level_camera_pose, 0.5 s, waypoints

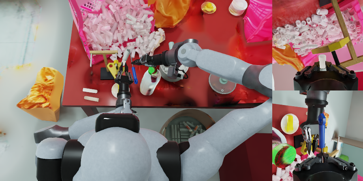R -3 945 500, -79 58 18, -61 -79 -9, 4. L -50 1025 542, -3 8 100, -95 -31 0, 16. Camera 1208, 1 93 36, 100 -1 0
R499736375421558518439421491004 L488756385497508600405469500016

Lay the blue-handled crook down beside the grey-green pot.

R498736371424559526437423489000 L488756385497507600405469500000
